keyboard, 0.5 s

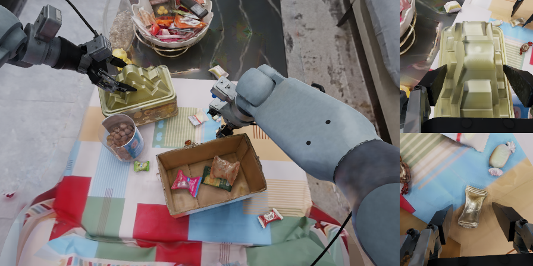R 81 689 297, -13 99 10, 61 0 80, 56. L -185 529 392, 64 74 19, 30 -1 -95, 75. Camera 706, 0 92 40, 100 0 0

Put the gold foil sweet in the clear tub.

R> f4 w1 x41 L> a78 r51 s22 q3 x41
